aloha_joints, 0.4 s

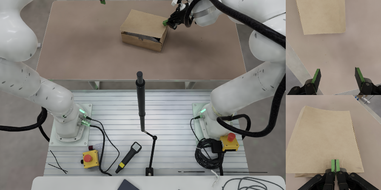R joints 22 -9 1 -145 82 145 -114, 461 -129 123, 24 72 -65, 95 -33 -1, 0. L joints -24 -7 -2 -107 0 101 85, 473 171 281, 0 0 -100, -95 32 0, 78. Camera -297 -8 945, 37 1 -93, 0 -100 -1
[-0.426, -0.126, -0.040, -1.872, 0.006, 1.769, 1.481, 0.96, 0.380, -0.164, 0.019, -2.538, 1.438, 2.533, -1.997, 0.00]

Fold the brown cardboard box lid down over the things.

[-0.422, -0.130, -0.034, -1.856, 0.007, 1.747, 1.490, 0.95, 0.334, -0.292, -0.013, -2.564, 1.268, 2.460, -1.854, 0.00]
